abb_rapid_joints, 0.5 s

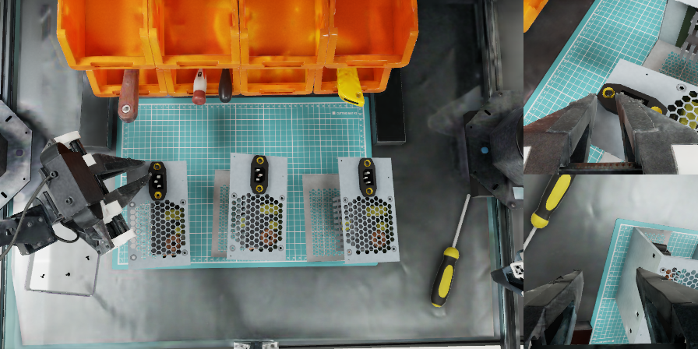R joints 66 -34 38 -16 70 -37, -193 -319 232, -15 34 -93, -25 90 37, 39. L joints -40 -16 48 64 59 -102, -53 153 181, 45 -66 -60, -87 -48 -12, 14. Camera -161 1 806, 16 -2 -99, -2 -100 2
T_ROB_R: MoveAbsJ [65.5,-34.2,38.2,-16.2,70.0,-36.7], vmax, fine, tool0;
T_ROB_R: g_MoveTo 39.5;
T_ROB_L: MoveAbsJ [-39.7,-15.7,48.1,64.3,59.1,-102.2], vmax, fine, tool0;
T_ROB_L: g_MoveTo 13.6;

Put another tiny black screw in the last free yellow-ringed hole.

T_ROB_R: g_MoveTo 39.6;
T_ROB_L: MoveAbsJ [-42.1,-17.2,48.0,63.2,61.3,-102.2], vmax, fine, tool0;
T_ROB_L: g_MoveTo 13.0;
